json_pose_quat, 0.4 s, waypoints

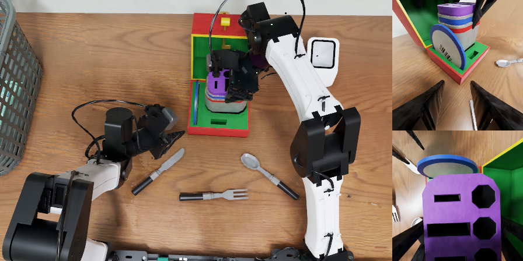R 438 -55 122, -2 41 -91, 100 -6 -5, 83. L 340 87 81, 51 -72 -47, -80 -60 4, 45. Camera 27 26 893, 35 1 -94, 0 -100 -1
{"right": {"position": [0.438, -0.055, 0.122], "rotation": [0.160, -0.717, -0.666, -0.132], "gripper": 0.083}, "left": {"position": [0.340, 0.087, 0.081], "rotation": [0.247, 0.771, -0.374, 0.453], "gripper": 0.045}}

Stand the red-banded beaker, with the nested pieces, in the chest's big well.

{"right": {"position": [0.440, -0.058, 0.113], "rotation": [0.160, -0.714, -0.667, -0.139], "gripper": 0.042}, "left": {"position": [0.344, 0.082, 0.091], "rotation": [0.238, 0.758, -0.390, 0.466]}}
